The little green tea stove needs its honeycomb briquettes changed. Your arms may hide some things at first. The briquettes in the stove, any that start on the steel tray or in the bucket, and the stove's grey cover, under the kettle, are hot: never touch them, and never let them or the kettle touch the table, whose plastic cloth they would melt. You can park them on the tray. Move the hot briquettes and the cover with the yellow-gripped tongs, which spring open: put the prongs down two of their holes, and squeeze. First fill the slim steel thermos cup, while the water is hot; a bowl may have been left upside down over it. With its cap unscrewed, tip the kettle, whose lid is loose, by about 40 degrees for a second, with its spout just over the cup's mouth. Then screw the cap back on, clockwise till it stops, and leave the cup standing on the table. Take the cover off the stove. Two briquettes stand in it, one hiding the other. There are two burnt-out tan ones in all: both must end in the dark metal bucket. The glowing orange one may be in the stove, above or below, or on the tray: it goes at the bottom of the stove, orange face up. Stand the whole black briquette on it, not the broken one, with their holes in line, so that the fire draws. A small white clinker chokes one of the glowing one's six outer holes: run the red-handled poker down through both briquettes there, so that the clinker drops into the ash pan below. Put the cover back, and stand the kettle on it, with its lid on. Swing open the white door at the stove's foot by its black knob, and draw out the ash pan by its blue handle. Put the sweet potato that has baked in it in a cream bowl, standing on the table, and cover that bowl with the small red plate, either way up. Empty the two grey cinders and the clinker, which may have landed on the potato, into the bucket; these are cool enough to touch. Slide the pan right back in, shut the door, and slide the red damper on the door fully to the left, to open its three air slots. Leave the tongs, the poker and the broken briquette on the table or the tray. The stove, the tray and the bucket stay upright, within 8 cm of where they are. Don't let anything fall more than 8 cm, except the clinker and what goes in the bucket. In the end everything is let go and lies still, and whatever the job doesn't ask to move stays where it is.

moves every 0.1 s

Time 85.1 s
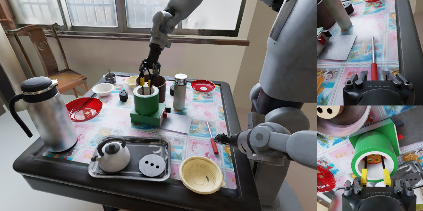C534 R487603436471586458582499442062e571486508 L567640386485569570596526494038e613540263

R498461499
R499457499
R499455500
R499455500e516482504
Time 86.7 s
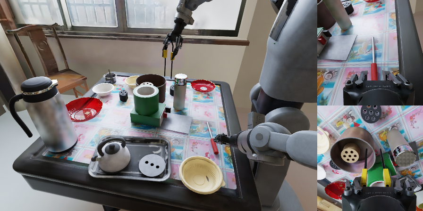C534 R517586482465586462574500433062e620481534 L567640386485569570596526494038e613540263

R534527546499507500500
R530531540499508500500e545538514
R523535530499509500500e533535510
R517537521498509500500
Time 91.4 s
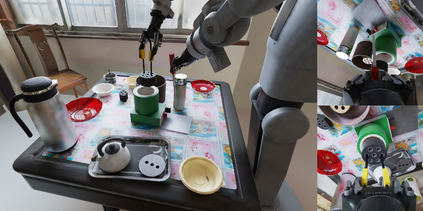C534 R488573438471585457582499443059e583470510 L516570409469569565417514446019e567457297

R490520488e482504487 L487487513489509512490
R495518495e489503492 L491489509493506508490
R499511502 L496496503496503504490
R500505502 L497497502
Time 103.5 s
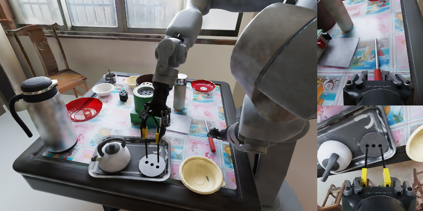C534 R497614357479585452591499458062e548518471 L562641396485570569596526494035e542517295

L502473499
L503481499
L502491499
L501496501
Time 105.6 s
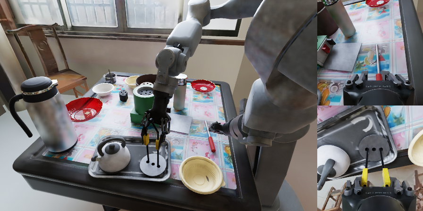C534 R498620357478586453590499457059e549527471 L563634396485570570596526494035e543510293

R495459515
R493453526500501501490e502455524
R492450539e507447532
R491449546501501502490
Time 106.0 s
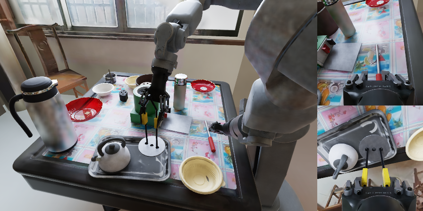C534 R496602368478586454590499456059e551512481 L563634396485570570596526494035e543510293

R491451551
R492450549500502501490e521451535
R491452552500503502490e525449533
R489456557501504502490
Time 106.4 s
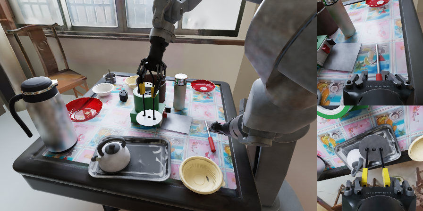C534 R493584388476586455588500453059e559495495 L563634396485570570596526494035e543510293

R490465561500505501490
R490470563500506501490e533470532
R490480567500509501490e534472529
R489486568501510501490
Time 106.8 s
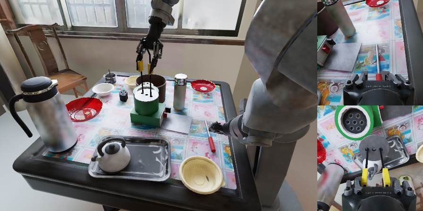C534 R489574414472586457583500445059e571485508 L563634396485570570596526494035e543510293

R492493563501510500490
R493495555500509501490
R495503539500506501490e517488510
R496512528500504500490e509486501
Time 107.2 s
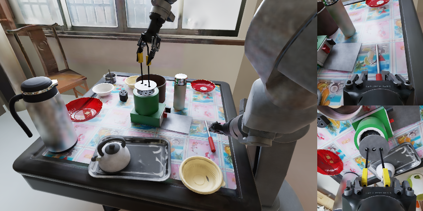C534 R486575433467586460577500436059e580483515 L563634396485570570596526494035e543510293

R498516515
R498517507
R499510501e498494495
R500504501e499492495
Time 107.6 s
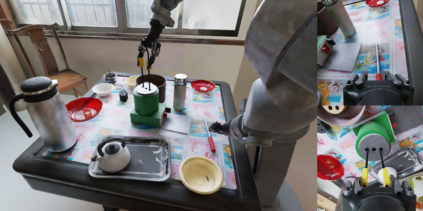C534 R486580435467586461576499435059e579482514 L563634396485570570596526494035e543510293

R499498501
R499497500
R499498500
R499498500
R499498500
R499498500
hold
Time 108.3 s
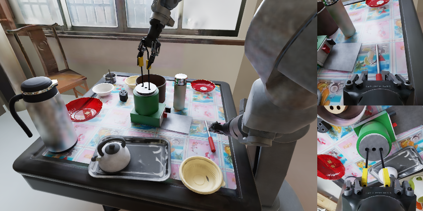C534 R486580436467586461576500435059e579480514 L563634396485570570596526494035e543510293

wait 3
R500502500
R500503499
R500507500e497491492
R501510500e496489490
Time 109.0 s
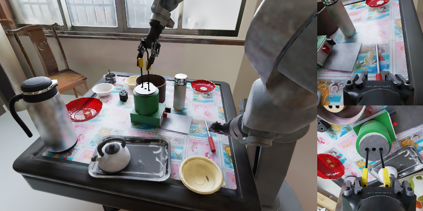C534 R486580435466585460576500435059e579479513 L563634396485570570596526494035e543510293

R501507502
R500502501
hold
hold
hold
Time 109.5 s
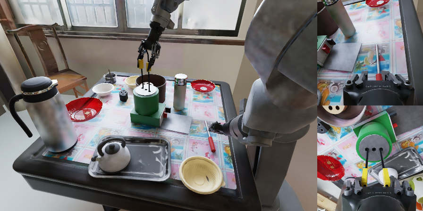C534 R486582435467586461576500435059e578478511 L563634396485570570596526494035e544510292

R500500500500501500514 L490499497501495499500
L479497495501490499500
L459495491502481498510
R501501500500500500491e499489492 L444492489502474497510
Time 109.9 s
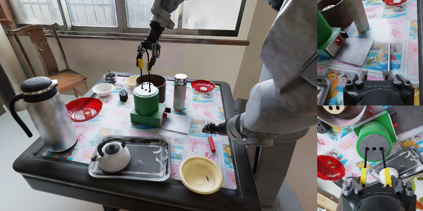C534 R485582435466585461576500434070e579477511 L552633393474570567597522514040e547510288

R501488500500500500489e503482491 L436491486502471497507
R501476502501499500491 L435489487503470497500
R499470504499503500500 L435489486503469497500
R498471507496507500500 L437490487503469497500
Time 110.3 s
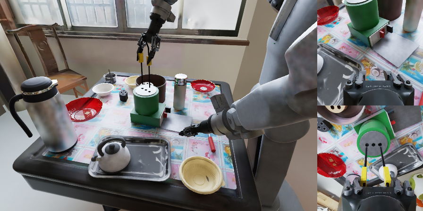C534 R486573436465585461574499432063e582471510 L526629387451570552582516555044e552510284

R499480517489516500500 L439490487503470496500
R501488526484524499500e530504526 L441489487503470496500
R504495536478533497500e539514535 L441487488502470497500
R504494541475539497500 L444488489502470497500e480497522
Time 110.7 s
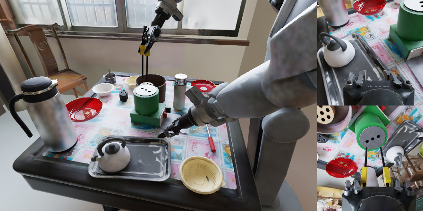C534 R484567447449574456542477412063e594475521 L503625380438573529550508586044e548512287

R506498545472541497500 L445487490503470497500e478495526
R508500542471539497500 L445486489502470497500
R511507543470538496500e547546532 L447485489502470498500
R512511543468537496500e546549527 L450485490502470498500
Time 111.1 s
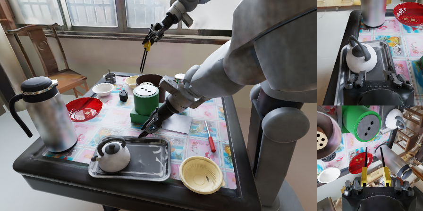C534 R485566465428559464489439422063e613489535 L483620376435576503509503600044e540510297

R514516543466536496500 L456486490503469496500
R515519544466535496500 L458484491503469497500e482494533
R517525545464533496500 L465484492502471497500e483491533
R518529546463532497500 L470483492501474498500
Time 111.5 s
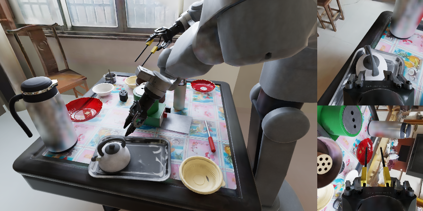C534 R490572484415547476458412476062e629504540 L469615372443580480467501595044e534509309

R520536549463532497500e536531503 L478487494501480499500
R522539548463531497500e531526501 L485492496501486499500
R524545548463530496500 L494498497501493499500
R525548549464529495500 L497499498
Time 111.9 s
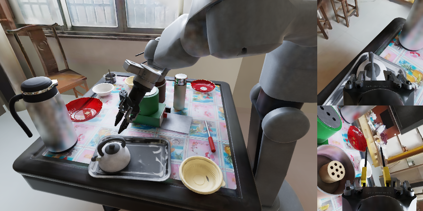C534 R497586503410542491459421544062e640513541 L464611371448581472452499588044e531509314

R526552546466526495500
R527554544467524495500
R528558541469521495500
R528558539472519495500
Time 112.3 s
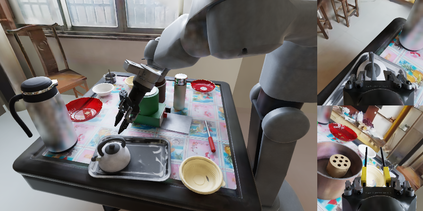C534 R507606519411545499477456587062e642515541 L464612371448581472452499588044e531509314

R528560537473518495500
R527558534473516495500
R524555528479513495500e490515500
R519550524485510496500e489518500
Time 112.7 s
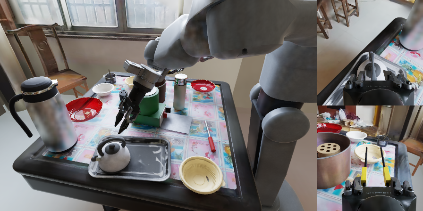C534 R516628531414551501495490599062e637519541 L464612371448581472452499588044e531509314

R513543514490507498500
R509539511494504499500
R506537505497502499500
R505538504
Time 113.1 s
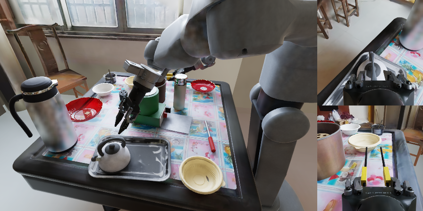C534 R518642535414551501501499600062e630525540 L464612371448581472452499588044e531509314

R504532501
R503526501e492518496
R503514501e500512498
R502506501
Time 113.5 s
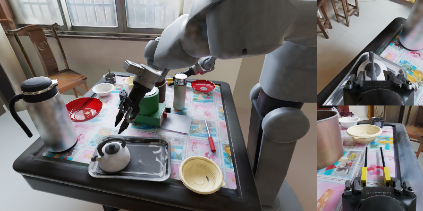C534 R519650535415552502501499600062e626531539 L464612371448581472452500588044e531509314

hold
R502501501
hold
hold
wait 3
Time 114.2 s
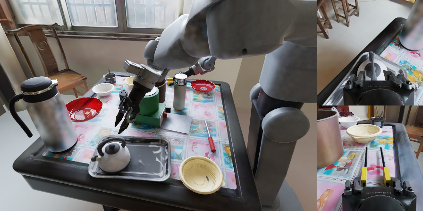C534 R519650535415552502501499600062e627531539 L464612371448581472452500588044e531510314

hold
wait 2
L496508497
L491515493499499500500
L487521490
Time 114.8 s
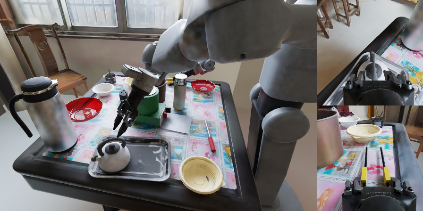C534 R519650535415552502501498600062e627531539 L462616369449581471451500587044e531511314

L485522492
L488518493
L491512495
R500500500499500500526 L495505499500500500460
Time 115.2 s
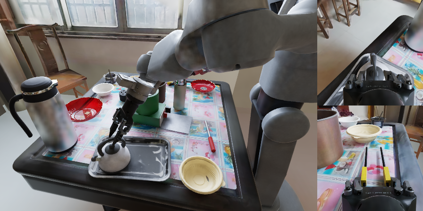C534 R519650535415552501501499600066e627531539 L458622366449581471451500587039e531515315

R500500500499500500526 L498502500500500500460
R500500501500500500519 L500501501500500500466
R500501501500500500505 L500500501500501500485
L500500501500501500493
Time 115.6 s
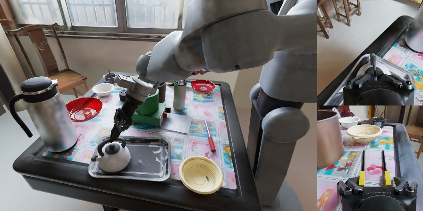C534 R519650535415552501500499600087e627531539 L458622366449581471451500587008e531515315

L500500502500500500493
L500500502500500500493
R503487500 L500487502
R506473500 L501474503
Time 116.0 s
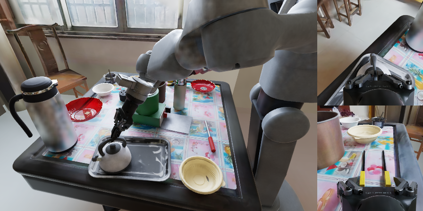C534 R520647535415553501500499600087e629529540 L458620366450581470450501587008e531513315

R509464497500501499460e535478504 L502457514500505501493
R511465490500502497460e537479502 L506449523500508501493
R516475471498504491460 L513448536501511500493
R521485455497505485465 L516450544501513500493
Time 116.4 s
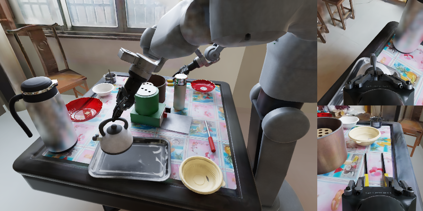C534 R527638530422562505506499600042e641521541 L462601375447581476460501591008e532504314

R523485438495505482477 L518451547500515501493
R526484432495506480487 L518452548500515501493
R527483429495506480500 L519455549500516500493
R526482428495505481500 L519457552500516500493
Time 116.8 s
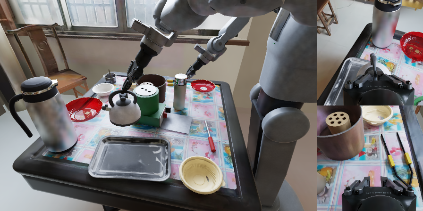C534 R540635506445583509517501598025e643519540 L469583394443581487480501598009e532496318

R526480429496504483500 L521463555500517501493e497489516
R526477430496504484500 L522468558501518501493e496492519
R526474432497503486500e469520499 L524480560501519500493
R524471435497501488500e465523497 L524486562500519501493
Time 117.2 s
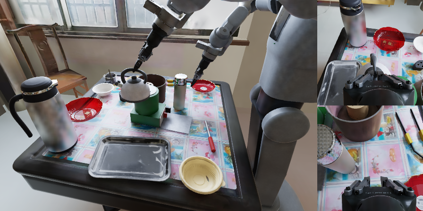C534 R553627481467594509526500597024e632524541 L478573418442581502505501600009e530492326

R523474442497501492500 L522492557500518501493
R517474453498500495500 L519495551500516501493
R512480466499499497500 L512502536500511500493
R506485478500499499500 L510508527500508500493
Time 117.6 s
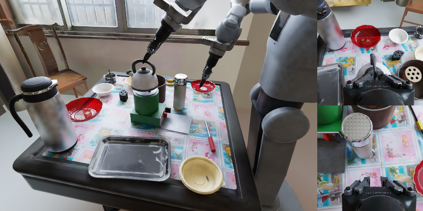C534 R560618465475597508527499596024e621529539 L485572436443581514524501597009e529492336

R503493489 L504515513500504500493e496515507
R500496496 L503519508e495518504
L501520502
Re496491501 L500515502
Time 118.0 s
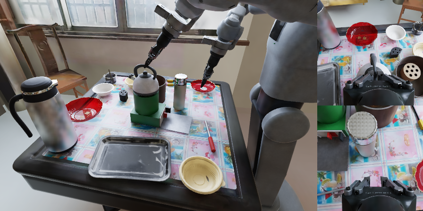C534 R561617463476597507527500596024e618530538 L486579438444581515526501596009e527497338

Re496491501 L500508501
L501503501
hold
hold
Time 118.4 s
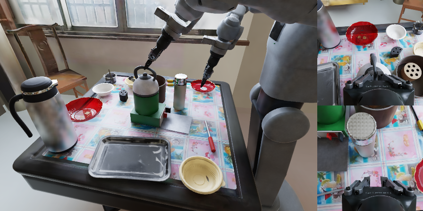C534 R561617463475597508527499596024e618528539 L486580438443581515526501596009e527498338

hold
L500501501500501501533
L500500501500501500533
L501500501500501500527
L500500501500500500510
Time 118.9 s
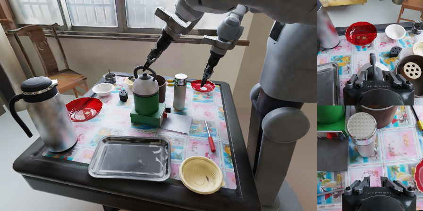C534 R561617463475597507527499596024e618528539 L486581439443581515527501596038e527498338

hold
hold
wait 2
L507490498
L514481495
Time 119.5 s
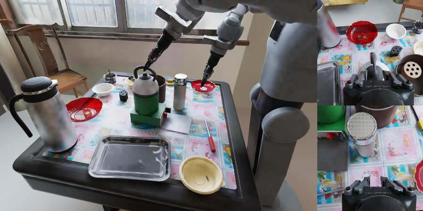C534 R561617463475597507527499596024e618528539 L488579438444581515527501596040e527497337

L523476493501501498500
L530480490501502496500
L530491489501502495491
L528500490500502494491
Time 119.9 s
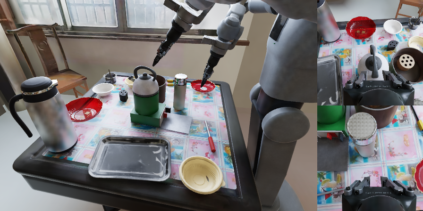C534 R561617463475597507527499596024e618528539 L499574434449584516528498596036e528494332

L527520493500501494493
L526534498500501495500
L527552502500501494500
L524558506500501495500
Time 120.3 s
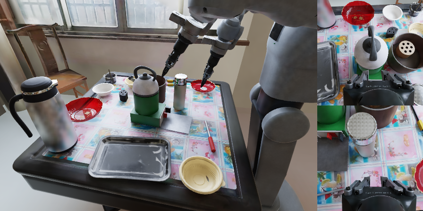C534 R561617463475597507527499596024e618528539 L507585434455587517528495596032e527499332

L521562507500501496500
L519561509500501497500
L516560509500501497500
L515560509
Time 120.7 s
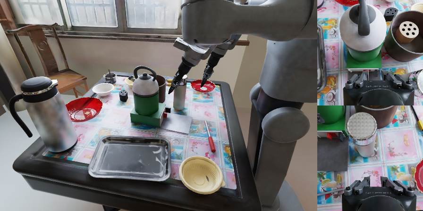C534 R561617463475597507527499596024e618528539 L516613438459589519529494595032e525513340

L511552507499500498500
L510544507e500514521
L503528505e500504517
L502520502500500499500
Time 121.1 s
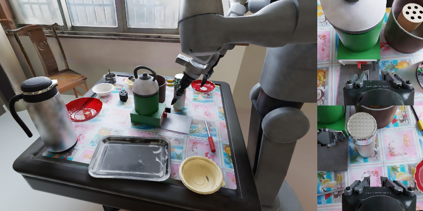C534 R561617463475597507527499596024e618528539 L519628441461590518529494595032e525520347

L500509501
L500504500
hold
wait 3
L498507502
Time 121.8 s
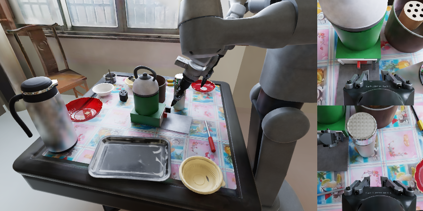C534 R561617463475597507527499596024e618528539 L519630441462591518529493595032e526521348

L495515503500499500500
L493521503
L491522503e501504513
Re496492500 L492518502e501499512
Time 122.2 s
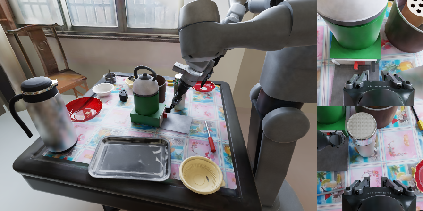C534 R561617463475597507527500596024e617527539 L517638443462591518529493596032e526524351

Re495491500 L491512501
L494505501500499501469
L498502500500499500469
L500500499500500500479
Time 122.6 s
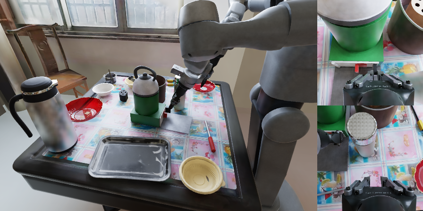C534 R561617463475597507527499596024e616525539 L515641443461591517528494596010e526524352

L501500501500500500491
L501500501500500500491
L501500501500500500491
L507500497501508500491
L513500493501516500491
L519500488500524500491
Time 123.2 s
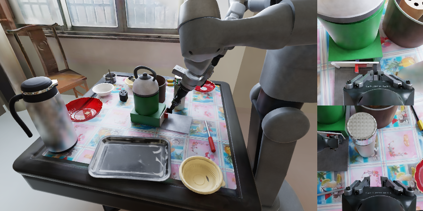C534 R561617463475597507527499596024e616525539 L518640442463590522538493592010e526522350

L521500484500527500491e498471484
Re496492500 L521500481500529499491e499468483
Re495491500 L520500478499529499491
L517500476500529500491
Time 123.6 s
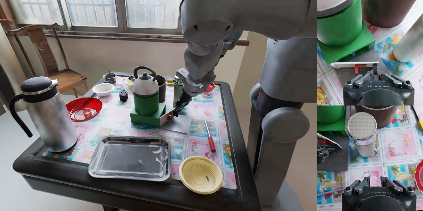C534 R561617463475597507527499596024e615523539 L526641434477590536576493565010e525510341

L514500475500529500491
L511500473500528500491
L508500473499528500491
Re496492500 L505500472499528499491
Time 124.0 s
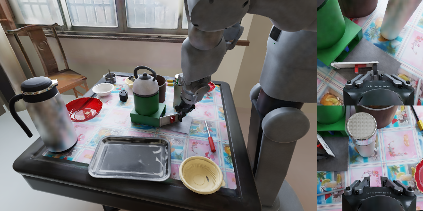C534 R561617463475597507527500596024e614523538 L531641424493590542596494528010e527502334

Re495491500 L502500472499528499491
R494508490 L498500472500527500491
R489518480 L496500472500527500491
R476529468501500502500 L492500473500528500491
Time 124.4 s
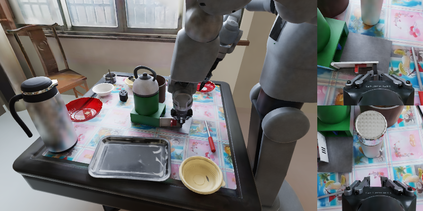C534 R557621457474596507527500596024e604525535 L530641413511590541599494487010e528496333

R466534462502500504500 L490500474499528500491e501496501
R456533460502499507500 L488499477499526500491e500500502
R450530464503500509500 L487499480500524499491
R445526468504500511500e451521456 L489499486500518499491
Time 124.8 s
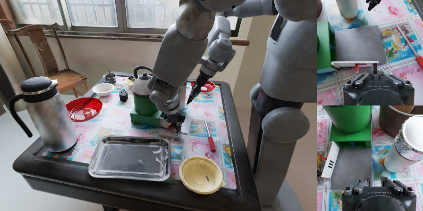C534 R538632442463592510527500596024e581535520 L526641404525591534587494452010e528495335

R442523471505500512500e456518455 L492500491500512500491
R447518477505500511500 L497500496500505500523
R454515482504501510500 L499499499500501500523
R469511489503501507500 L500499500500500500520
